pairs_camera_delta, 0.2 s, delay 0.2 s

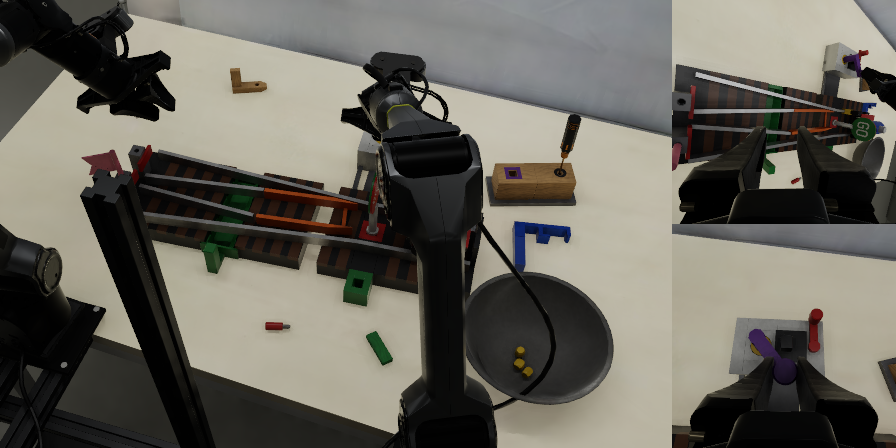R 100 -149 1212, 15 5 99, 97 17 -15, 19. L -254 -170 1103, 56 35 75, 83 -30 -47, 28. Camera 960, 0 -63 -78

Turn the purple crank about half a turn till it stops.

R: position x=-22 y=+7 z=-2 rotation rx=-0.9 ry=+0.3 rz=-0.4 grip=-5 | L: rotation rx=-0.1 ry=+0.0 rz=+0.1 grip=+1
